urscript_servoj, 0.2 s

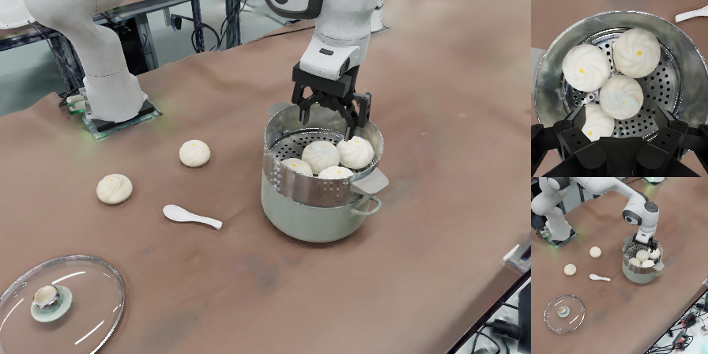R joints 14 22 8 -99 -5 121 47, 610 235 234, 1 -2 -100, -92 -39 0, 85. Camera 1017 -219 718, -55 42 -72, 59 80 1
servoj([0.2438, 0.3843, 0.1480, -1.7317, -0.0894, 2.1072, 0.8162])
rq_move(1)

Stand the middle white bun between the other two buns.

servoj([0.2354, 0.4234, 0.1533, -1.7852, -0.0816, 2.2083, 0.7853])
